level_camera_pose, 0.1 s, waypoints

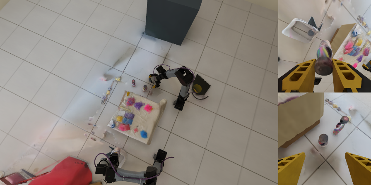R 138 1306 453, -67 72 -21, -37 -8 93, 92. L -181 1124 -233, -5 97 24, -8 -25 97, 32. Camera 1285, 1 97 25, 100 -1 0
R535827363433572479463492593092 L455781192495597524492475597032

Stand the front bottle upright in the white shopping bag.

R535832361430564468458500591093 L449783179487598515492483598000
